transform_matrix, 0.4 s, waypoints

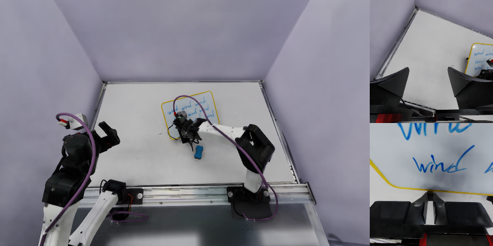R 283 -6 44, 44 18 -88, 37 -93 -1, 13. L 186 323 289, 91 22 -35, 30 -94 19, 93. Camera -109 9 853, 52 -1 -85, -2 -100 1
right matrix: 0.821 0.368 0.436 0.283 0.321 -0.930 0.181 -0.006 0.472 -0.009 -0.882 0.044; gripper: 0.013
left matrix: 0.291 0.296 0.910 0.186 0.275 -0.937 0.217 0.323 0.917 0.187 -0.354 0.289; gripper: 0.093

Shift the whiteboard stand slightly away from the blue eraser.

right matrix: 0.799 0.342 0.495 0.291 0.290 -0.940 0.181 0.002 0.527 -0.001 -0.850 0.054; gripper: 0.000
left matrix: 0.290 0.296 0.910 0.186 0.275 -0.937 0.217 0.323 0.917 0.187 -0.353 0.289
